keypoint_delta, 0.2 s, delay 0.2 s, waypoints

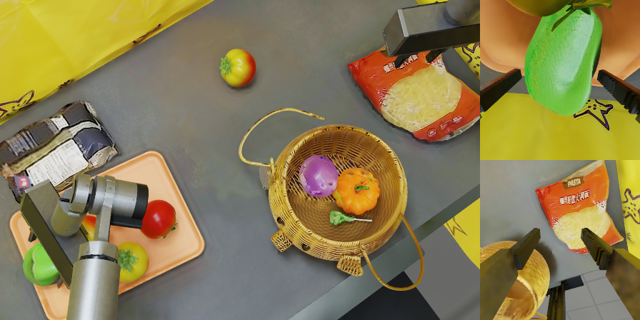R 293 934 415, -5 100 4, 98 4 19, 49. L -340 1072 93, -40 89 -22, 57 5 -82, 91. Camera 1116, 0 97 25, 100 0 0

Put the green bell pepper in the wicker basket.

R501500501495500498504500499 L501503499475498539527502464
